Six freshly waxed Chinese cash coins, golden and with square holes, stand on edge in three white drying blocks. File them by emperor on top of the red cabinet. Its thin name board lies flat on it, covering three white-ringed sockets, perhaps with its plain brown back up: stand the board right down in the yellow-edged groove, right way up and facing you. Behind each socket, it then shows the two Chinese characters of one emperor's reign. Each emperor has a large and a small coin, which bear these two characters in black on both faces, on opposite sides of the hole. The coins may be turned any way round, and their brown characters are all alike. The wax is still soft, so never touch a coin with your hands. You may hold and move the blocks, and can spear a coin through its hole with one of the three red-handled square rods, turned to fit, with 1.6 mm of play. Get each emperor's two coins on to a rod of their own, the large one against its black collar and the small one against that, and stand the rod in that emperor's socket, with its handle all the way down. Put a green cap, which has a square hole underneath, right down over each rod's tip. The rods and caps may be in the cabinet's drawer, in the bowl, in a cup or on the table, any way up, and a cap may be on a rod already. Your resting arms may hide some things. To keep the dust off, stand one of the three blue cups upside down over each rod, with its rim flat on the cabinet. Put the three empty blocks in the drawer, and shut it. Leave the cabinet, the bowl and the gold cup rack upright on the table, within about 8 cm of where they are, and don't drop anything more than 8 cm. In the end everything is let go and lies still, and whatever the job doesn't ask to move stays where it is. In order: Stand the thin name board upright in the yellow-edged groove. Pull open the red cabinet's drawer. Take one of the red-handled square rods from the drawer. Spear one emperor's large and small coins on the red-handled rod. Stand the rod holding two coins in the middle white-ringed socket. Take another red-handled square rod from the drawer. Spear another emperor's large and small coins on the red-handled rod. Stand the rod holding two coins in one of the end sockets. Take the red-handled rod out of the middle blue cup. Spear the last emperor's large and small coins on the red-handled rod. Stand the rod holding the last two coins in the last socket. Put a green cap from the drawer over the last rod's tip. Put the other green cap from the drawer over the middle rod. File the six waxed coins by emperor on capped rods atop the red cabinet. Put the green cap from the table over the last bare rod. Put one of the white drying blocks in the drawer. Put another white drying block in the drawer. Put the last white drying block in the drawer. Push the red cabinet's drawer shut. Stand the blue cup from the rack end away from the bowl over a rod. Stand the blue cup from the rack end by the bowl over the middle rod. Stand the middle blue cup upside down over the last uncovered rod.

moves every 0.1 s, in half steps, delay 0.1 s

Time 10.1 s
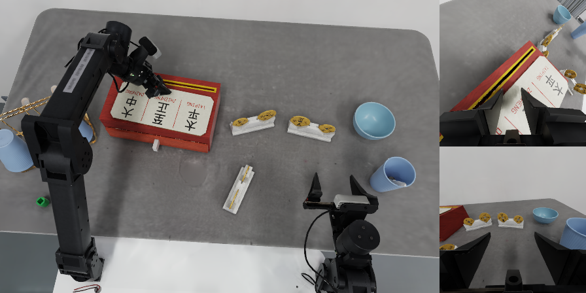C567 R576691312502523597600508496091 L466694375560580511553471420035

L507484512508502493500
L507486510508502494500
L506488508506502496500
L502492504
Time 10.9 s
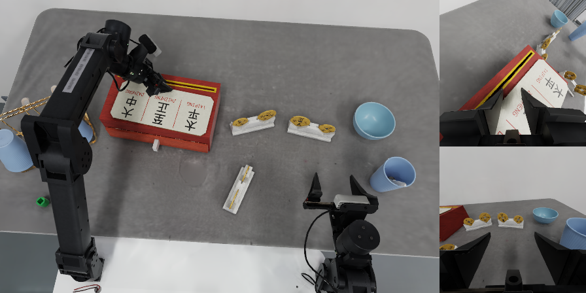C567 R576691312502523597600508496091 L467692377562578513552472419035

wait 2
L500506500
L500512500
L500510498
L500514498
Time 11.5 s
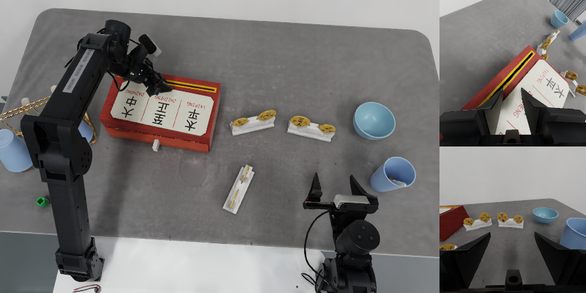C567 R576691312502523597600508496091 L467693377562577514552473419035

L500516498
L500514498
L500516498
L500522498
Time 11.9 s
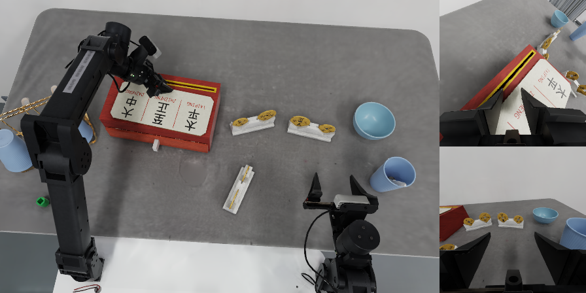C567 R576691312502523597600508496091 L467694377563576514551473418035

L498522498
L500500500500500500500
L500500500
hold
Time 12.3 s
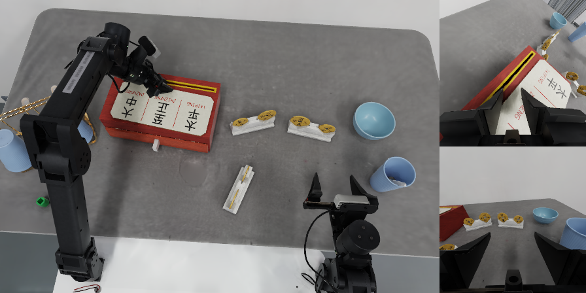C567 R576691312502523597600508496091 L467694377564576515551473418035

L500504498
L496508494
L495510490496500504500
L493510486496498506500
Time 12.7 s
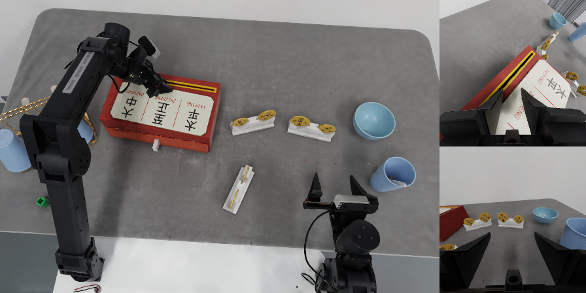C567 R576691312502523597600508496091 L467694377564576514551473418035

L493512478494498506500
L492512471496498506500
L492512467
L492512465
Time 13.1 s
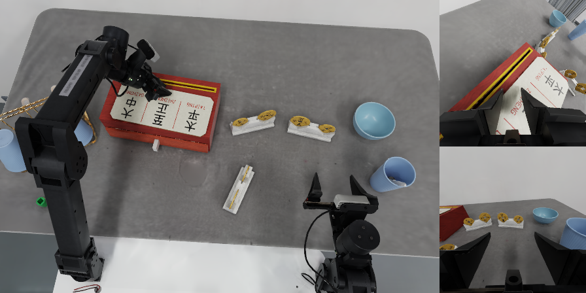C567 R576691312502523597600508496091 L466693372563576515551474418035

L492514463494500504500
L492516463494500504500
L492516465492498504500
L492518469492498504500
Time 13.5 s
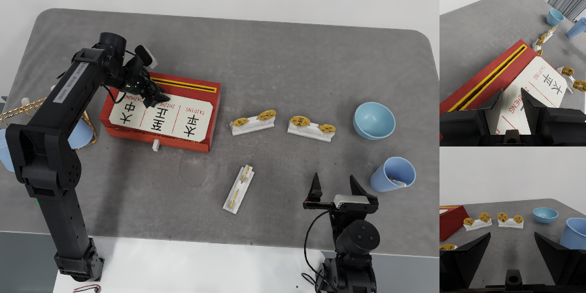C567 R576691312502523597600508496091 L466693368563576516551475418035

L493518480492498504500
L493518480492498504500
L491518475492498504500
L492518473492498504500
